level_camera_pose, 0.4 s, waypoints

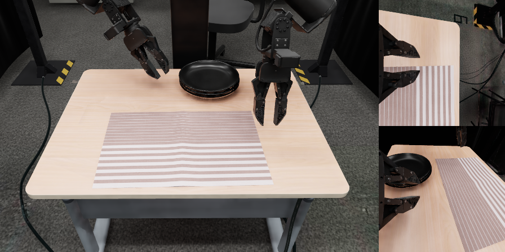R -98 528 890, 55 78 -31, -79 60 11, 33. L 211 521 635, 1 94 -35, -100 0 -2, 34. Camera 607, 0 65 76, 100 0 0
R476632473555578469421560511033 L553630409501594465400500498034

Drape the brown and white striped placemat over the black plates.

R456635438528591468405530503034 L550638409501594465400500498034
